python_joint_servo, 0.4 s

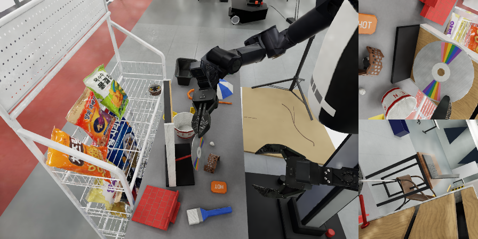R joints -32 -29 44 -99 -47 33 38, 434 114 215, 9 97 -22, 93 -16 -34, 2. L joints 61 17 23 -155 63 39 5, 269 188 164, 75 -37 -55, -5 -86 51, 94. Camera 433 588 763, 9 -69 -71, -99 -13 -1
right.servo_j([-0.562, -0.498, 0.761, -1.721, -0.815, 0.569, 0.659])
right.gripper.move(0.002)
left.servo_j([1.071, 0.302, 0.397, -2.699, 1.097, 0.677, 0.084])
left.gripper.move(0.094)

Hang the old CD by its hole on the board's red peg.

right.servo_j([-0.611, -0.482, 0.787, -1.698, -0.789, 0.589, 0.678])
right.gripper.move(0.000)
